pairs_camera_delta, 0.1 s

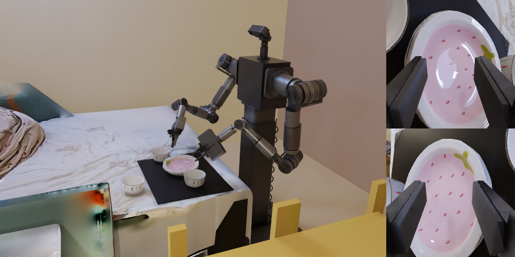R -115 93 2005, -18 86 -47, -36 39 85, 31. L 12 154 1844, -76 59 29, -52 -81 29, 31. Camera 905, 0 -94 -34

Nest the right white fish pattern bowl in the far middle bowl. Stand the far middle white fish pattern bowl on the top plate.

R: position x=-5 y=+1 z=+4 rotation rx=+1.6 ry=-0.4 rz=+0.0 grip=+1 | L: position x=+0 y=+0 z=+0 grip=+1
